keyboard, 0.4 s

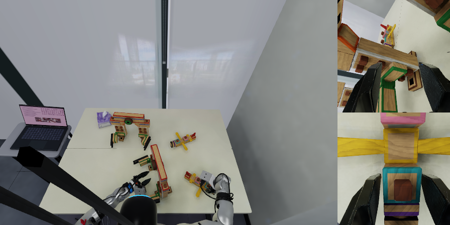R 252 973 323, -24 96 13, 53 2 85, 44. L -91 905 359, 77 18 62, 14 89 -44, 45. Camera 1000, 2 73 68, 100 -2 0

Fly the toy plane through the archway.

R> d1 r9 s1
